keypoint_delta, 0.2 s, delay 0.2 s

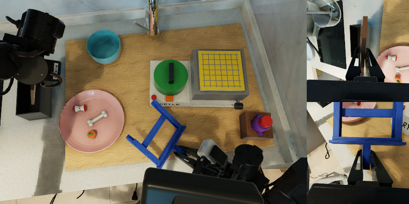R 74 624 49, -82 38 43, 53 21 82, 14. L -294 495 239, -44 81 39, 89 45 7, 7. Camera 702, 0 95 30, 100 0 0

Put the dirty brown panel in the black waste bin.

R500500500507503511493497489 L485561506462482496478484495
